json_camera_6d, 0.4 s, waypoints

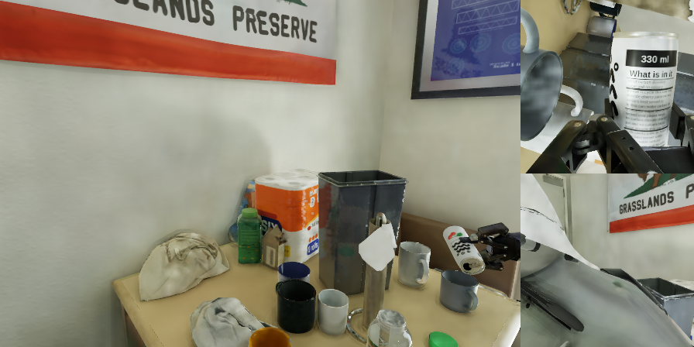R 556 207 801, -96 12 24, -21 -91 -37, 52. Camera 538, 0 -98 -20
{"arm": {"position": [0.556, 0.207, 0.801], "rotation": [-0.170, 0.403, -0.899, -0.207, -0.907, -0.367], "gripper": 0.052}}

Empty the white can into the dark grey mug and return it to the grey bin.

{"arm": {"position": [0.556, 0.212, 0.810], "rotation": [-0.165, 0.595, -0.787, -0.220, -0.800, -0.558], "gripper": 0.052}}
